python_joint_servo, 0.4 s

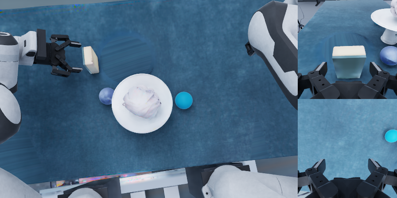R joints -16 -23 -1 -147 0 123 109, 388 -367 271, 0 0 -100, -16 99 0, 85. L joints 17 30 -2 -120 -58 110 103, 518 197 91, -4 -84 -53, -100 4 0, 85. Camera 125 10 994, 22 -3 -97, -15 -99 0
right.servo_j([-0.280, -0.407, -0.012, -2.559, -0.006, 2.153, 1.907])
right.gripper.move(0.085)
left.servo_j([0.289, 0.517, -0.037, -2.088, -1.020, 1.922, 1.804])
left.gripper.move(0.085)

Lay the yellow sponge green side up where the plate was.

left.servo_j([0.262, 0.524, -0.053, -2.119, -1.052, 1.992, 1.819])
